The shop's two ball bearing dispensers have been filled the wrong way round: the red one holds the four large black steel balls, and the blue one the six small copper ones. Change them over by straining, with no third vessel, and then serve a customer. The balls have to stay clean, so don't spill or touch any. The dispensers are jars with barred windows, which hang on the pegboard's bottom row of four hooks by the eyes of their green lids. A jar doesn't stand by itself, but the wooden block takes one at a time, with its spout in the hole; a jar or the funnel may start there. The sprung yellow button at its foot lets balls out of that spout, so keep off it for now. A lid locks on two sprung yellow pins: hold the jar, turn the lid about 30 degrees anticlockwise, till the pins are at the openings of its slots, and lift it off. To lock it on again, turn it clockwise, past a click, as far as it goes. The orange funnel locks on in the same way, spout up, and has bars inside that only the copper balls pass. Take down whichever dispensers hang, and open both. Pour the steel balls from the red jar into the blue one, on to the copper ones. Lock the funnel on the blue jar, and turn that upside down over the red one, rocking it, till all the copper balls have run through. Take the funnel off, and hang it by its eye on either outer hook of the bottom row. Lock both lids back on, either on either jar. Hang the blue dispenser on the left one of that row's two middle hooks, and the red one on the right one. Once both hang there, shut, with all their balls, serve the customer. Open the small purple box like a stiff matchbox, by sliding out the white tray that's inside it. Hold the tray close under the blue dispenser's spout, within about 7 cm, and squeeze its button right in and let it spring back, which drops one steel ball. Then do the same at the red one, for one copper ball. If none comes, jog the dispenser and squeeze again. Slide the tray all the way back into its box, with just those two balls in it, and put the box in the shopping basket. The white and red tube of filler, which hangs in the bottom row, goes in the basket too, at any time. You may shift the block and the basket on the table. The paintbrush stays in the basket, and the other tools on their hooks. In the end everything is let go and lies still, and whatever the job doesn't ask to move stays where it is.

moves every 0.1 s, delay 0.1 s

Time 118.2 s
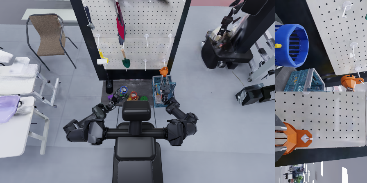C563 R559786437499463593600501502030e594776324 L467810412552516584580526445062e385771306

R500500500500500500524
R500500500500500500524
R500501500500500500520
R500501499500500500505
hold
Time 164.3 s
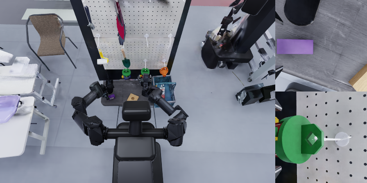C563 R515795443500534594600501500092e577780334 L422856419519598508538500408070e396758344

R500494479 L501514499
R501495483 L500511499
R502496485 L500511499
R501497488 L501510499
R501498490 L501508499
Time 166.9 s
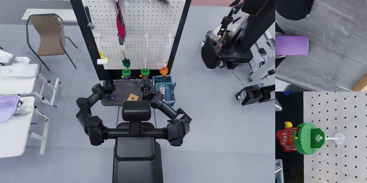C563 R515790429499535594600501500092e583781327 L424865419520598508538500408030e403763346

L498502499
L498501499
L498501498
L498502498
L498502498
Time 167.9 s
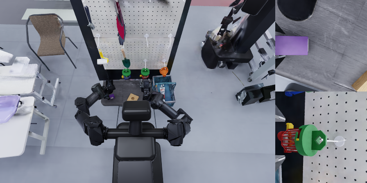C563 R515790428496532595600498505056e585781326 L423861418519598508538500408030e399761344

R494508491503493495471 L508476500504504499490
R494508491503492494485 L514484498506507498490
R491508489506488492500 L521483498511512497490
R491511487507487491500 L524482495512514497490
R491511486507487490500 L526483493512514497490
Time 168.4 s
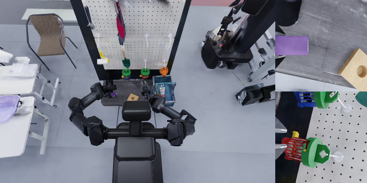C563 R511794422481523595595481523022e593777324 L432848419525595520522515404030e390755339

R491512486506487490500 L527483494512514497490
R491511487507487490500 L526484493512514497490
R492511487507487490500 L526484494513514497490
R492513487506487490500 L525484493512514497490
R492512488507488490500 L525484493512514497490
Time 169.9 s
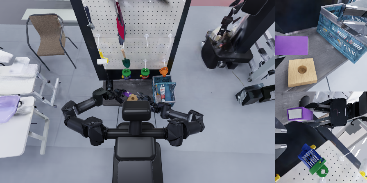C563 R498810402430513570541427555022e605767324 L472822413564563544465574443030e382752332

R497504497503495497500 L508494499504505499490
R498504497501496497500 L507495499503504499490
R497503496502496497500 L508494500504504499490
R498503496503496497500e500501498 L509494499504504499490
R498504496502496497500 L507495500504503499490
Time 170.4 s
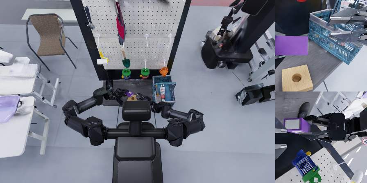C563 R497812400426514565533423554022e605766325 L476819412568560543462579451030e383752333

R498504497501497498500 L506495500503503499490
R497503497502497498500 L506495499503503499490
R497503497502496497500 L506495500504503499490
R497502497501497498500 L505497499502503499490
L502498500
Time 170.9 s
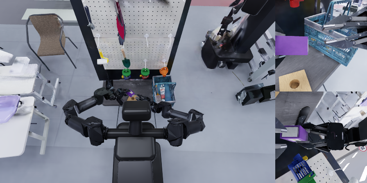C563 R496813398423515561527420554022e605766325 L479817412571556542460582459030e383753334

hold
hold
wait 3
R496500502
R493501505
R487501509
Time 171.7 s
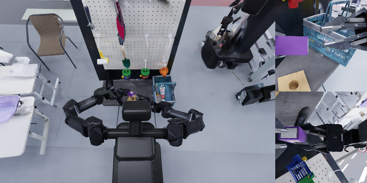C563 R495813399422515561526420554022e604767326 L479817412572556542460582459030e384752334

R484502512
R484500513
R487500513
R493499509
R495499508
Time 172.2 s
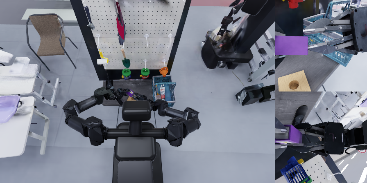C563 R488814403422516561526420554022e598770329 L479817412572556542460582459030e384752334

R494499509
R494499509
R497499507
R497499506
R496498507
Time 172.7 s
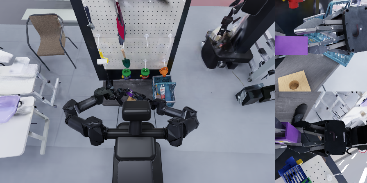C563 R486814406422516561526420554022e595771331 L479816412572556542460582459030e384752334

R495498508
R495498508
R497498506
R499499504
R500499502
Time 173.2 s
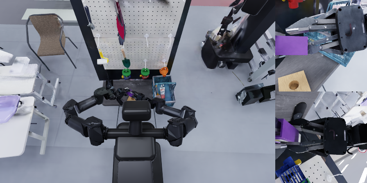C563 R483814408422516561526420554022e594771333 L479816412572556542460582459030e384752334

R500499502
R500499502
R500498502
R500498501
R500498501
R500498502
R500498502
R500498501
R500498501
R500499501
R500499501
R504498498
R508498494
R514500486500501500531
R517502481500501501531
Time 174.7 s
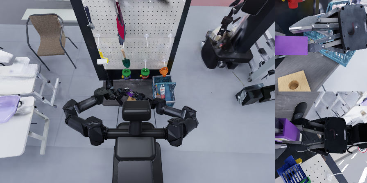C563 R485814406422515561526419553027e595771332 L479816412572556542460582459030e384752334

R513506482503504504521
R506510484507507507505
R495512492505506507500
R488511501503505505500
R491505504502503503500
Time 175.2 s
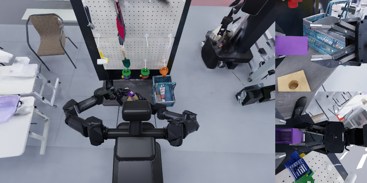C563 R488816402428501569539418542052e595774327 L479817412572556542460582459030e384753334

R493503505
R494501507
R493498508
R494499507
R495499507
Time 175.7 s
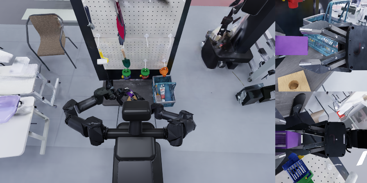C563 R485817404428501570540418542052e590777328 L479817412572556542460582459030e384752334

R494499507
R495498507
R496498505
R498499503500500500460
R499499502500500500460
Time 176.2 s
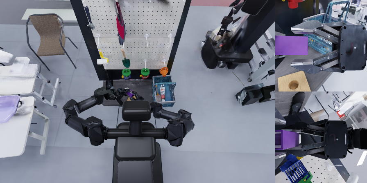C563 R482817406428501570540418542040e588777329 L479816412572556542460582459030e384752334

R500499502500500500461
R500500500500500500471
R500500500500500500471
R500500500500500500471
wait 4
L501499499500500500540
L501499499500500500540
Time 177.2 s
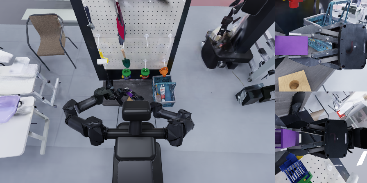C563 R482817407428501570540418542030e588777330 L479816412572556542460582459032e384752334

L500501500500500501537
L497503501500499501518
L498503501500499501505
L498503500
L498503500
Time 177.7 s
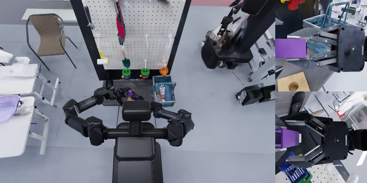C563 R482817407428501570540418542030e588777330 L480816412572555542460582460072e383752333

L498503500
L497504500
L497504500
L490498496
L483492492
L475486488498497500519
L472482485497496499519
L479488489495491497512
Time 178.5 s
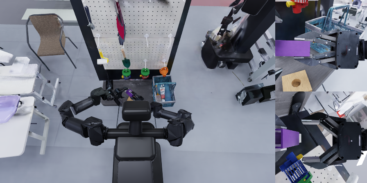C563 R482817407428501570540418542030e588777330 L471809408571555543463582457088e378748328

L489495494493486495500
L496499494491485494500
L496499496491484494500
L497499497491484493500
L497500496491484493500
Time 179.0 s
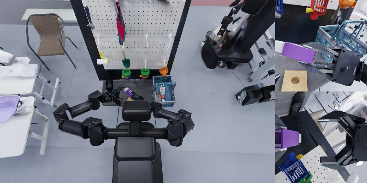C563 R482817407428501570540418542030e588777330 L469806406565554554485579440090e374745322

L495500497491484494500
L496500496491484494500
L496499497491484494500
L498499496491485494500
L499498497491485494500
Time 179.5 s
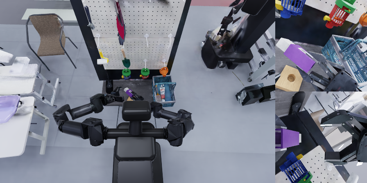C563 R482817407428501570540418542030e588777330 L467805406554555564515568428090e374747321

L498499497491484493500e505512499
L498498498492484493500e506514499
L498499497491484493500
L497498498491485494500
L497498498491485494500
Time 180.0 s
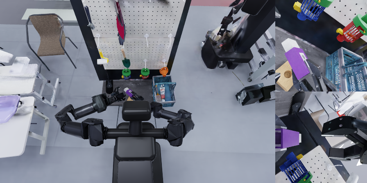C563 R482817407428501570540418542030e588777330 L466803405541559569546552428090e377752321

L497498498491484493500
L497498498492484493500
L497500500495491497500
L498502500498498500500
L498503500
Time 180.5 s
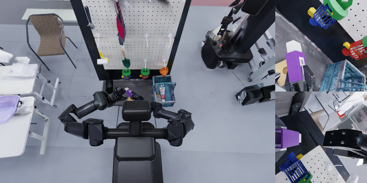C563 R482817407428501570540418542030e588777330 L465801404532564570566539435090e381758323

L499503500
L499503499
L499503499
L499503499
L499503499
L499503499
L499503499
L500502499
L500502499
L500502499
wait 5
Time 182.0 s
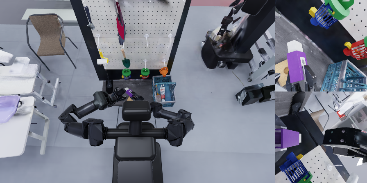C563 R482817407428501570540418542030e587778329 L465802404531564570565539435090e381758323

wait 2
R500500500487500514490
R500500500474501527490
R501502501470501530490
R500502500470500530490
R501502500470501530490 L501500503500498498517
R501501500470501530490 L501500505500496497517
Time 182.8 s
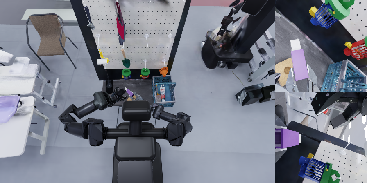C563 R482817407428501570568481571030e584782325 L465802404532564570566538436094e381759323

R500501498470501531490 L501499508501495497512
R500500499471501531490 L502498510501494496500
R499500500482500520490 L503498512501492495500
R499499502492501510490 L502498514501491494500
R501501507492502511490e490507492 L503499515501491494500
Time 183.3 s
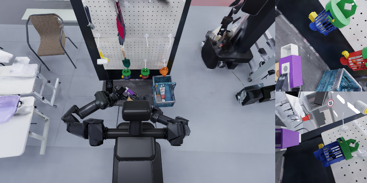C563 R482817407429500570565539566030e580786319 L466802409528560575577533445107e385764324

R501504509490501514490e486508492 L502499516501490494500
R502506510489502515490 L503499515501490493500
R502505511489503515490 L503499515501490494500
R501505510488502515490 L503499515500490494500
R501505510488502515490 L503498515501490493500
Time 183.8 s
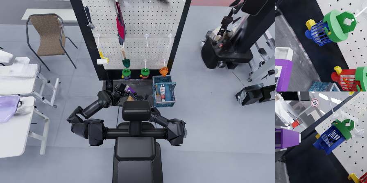C563 R483819412431496573553565554030e575788317 L468802416521557580587526459107e391770324

R502504510489502516490 L502499516501489493500
R501504510489502516490 L502500515501490494500
R502505511488502515490 L503499515501490494500
R501504511488502515490 L502499515501490494500
R501503510489502515490 L503499515501490493500
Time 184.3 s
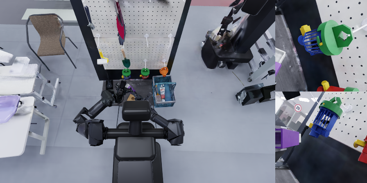C563 R484821418436493577530589533030e569790316 L470801424512553584596514478107e401777326

R501503510489502516490 L501499516501490494500
R502504510490502514490 L502499514500491494500
R501503508492501512490 L501499512500492495500e519510500
R501502506493501510490 L501499510501493496500e516509499
R501501504496501505490 L500500505500496498500
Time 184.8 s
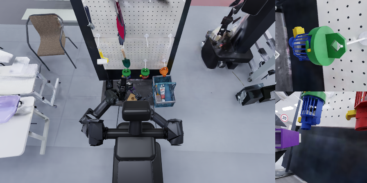C563 R484823422440492579510598517030e566791317 L471801431504551586599506492107e409782327

R500501504497500504490e502497507 L499499505500497498500
R500503504495500506490e502497508 L500498507501495497500
R500501506495500506490 L500498508501495497500
R499501505495500507490 L501499507500495497500
R500499504497501505490 L499499506500496498500
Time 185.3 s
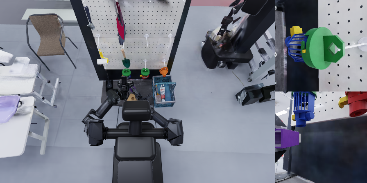C563 R485824424442493581498600506030e565790318 L471801434500550586600501500107e413783327

R500498502 L500498503
L498498502
Re503498504 L499497502
Re503498504 L499497502
R498498500 L499497502
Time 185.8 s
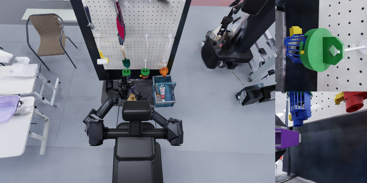C563 R485824425443494582496600505030e565790319 L472801434499550586600500501107e415784327

L498498501
L498498501
hold
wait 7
R497499505 L500503508502499501500
R494498509 L500507515503497501500
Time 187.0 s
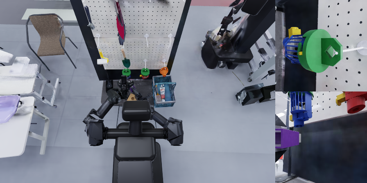C563 R485824425442493581496600506030e565790320 L471801435498549587600500502107e415784328

R489495515 L502513522502496501491
R487494517 L502515526503497501492
R488494516 L501513523503497501494
R491494512 L501512517
R492494508e499494513 L503509514
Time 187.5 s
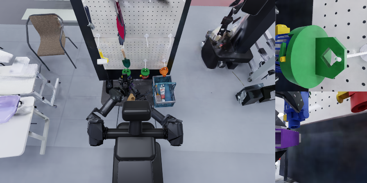C563 R480821432443493582496600506030e560788326 L470806446492544589600502508099e420783332

R493495506e501494512 L501507513
R494495505 L502506510
R497496505 L502505508500499500500
R498499503 L502503504
L503502500500500500488e497497503
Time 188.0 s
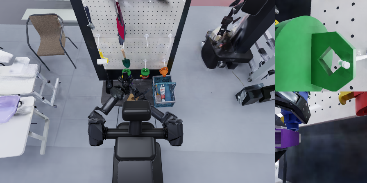C563 R478818435442493581496600506030e559786330 L470809452491544589600502509099e423782335

L502501500500501500488e495497503
L500501500500501500491
hold
hold
hold
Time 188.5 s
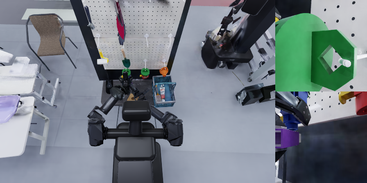C563 R478818435442493581496600506030e559786330 L470809452492544589600501509087e423782336

hold
L503500498500500500487
L506499497500500500487
Re505497506 L505499497500500500491
Re505496506 L505499497500500500460
L507499497500500500460
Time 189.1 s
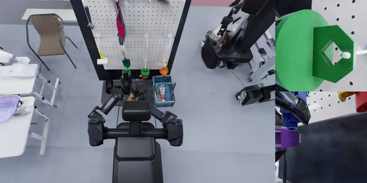C563 R477819435442494581496600505030e559786331 L472808451492544589600501509066e423782336

R501498500 L505499498500500500460
R502499500 L503500499500500501460e497497504
L503500499500500501460e497497504
L502499500
L503500500
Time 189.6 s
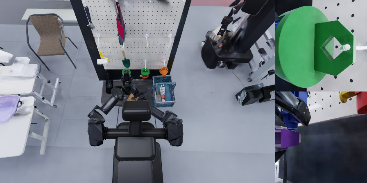C563 R477819435442493581496600505030e560785331 L472808450491544589600502510066e423781336

L503500500
L503499500
L503499499
L503500499
L503500500
L503500500
L503500499
L503500499
L503500500
L503500500
L503500499
L503500499
L503500500
L500500501500501500514
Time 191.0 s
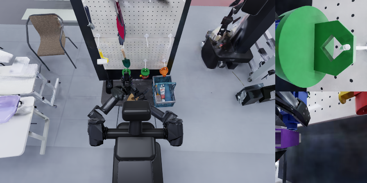C563 R478818435442493581496600506030e560785331 L472808451490544589600502510066e422781336

L498501502500501500509
L495502503500500500519
L494501504500500500512
L495501503500500500528
L498499502500500500522
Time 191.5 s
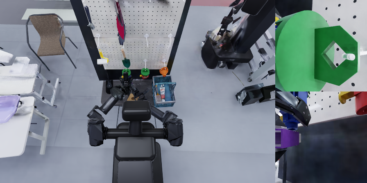C563 R478819435442493581496600506030e560785331 L471809451492544589600502509092e422781336

L499499501500500500515
hold
hold
hold
hold
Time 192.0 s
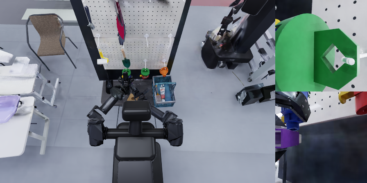C563 R478819435442493581496600506030e560785331 L470809451491544589600502509107e421781336

hold
hold
L501496493
L501493486
R503502495e507498502 L505489476
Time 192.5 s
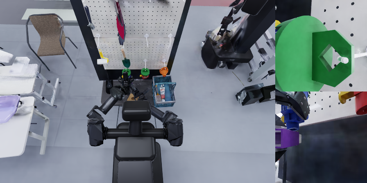C563 R478819435442493581496600506030e561785331 L470807449491544589600502509107e420781335

R507505490e512499499 L508487470
R505505491 L509489477
R512505488498504500490 L515494485501502499500
R519506482497508500490 L522496488501503500500
R523504482496512499490 L530498488500503500500
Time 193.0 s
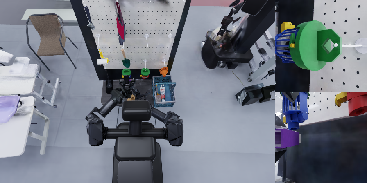C563 R484821430447495585497600504030e565787327 L476802439493543590600502507107e420783332

R524500487494515499490 L532497489501503499500
R523495489494516500490 L534497492501504499500
R524495489495516500490 L535499493501504500500
R523496489495517499490 L535499494501503500500
R521496489494517499490 L535499494500503499500e516497510
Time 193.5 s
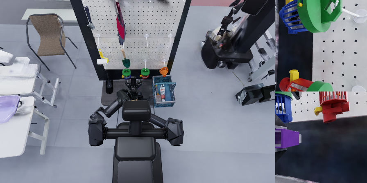C563 R498820425475505597500600495030e566790317 L493801436499542591600501501107e427784333

R518495489495515500490 L533499495500503500500e513495511
R515496491496512500490 L527498497501503500500
R512498493496509500490e495500502 L523500496
R505498496498505500490e499499505 L513500498501501500500
R503496498499504500490 L511500498501502500500e501495507
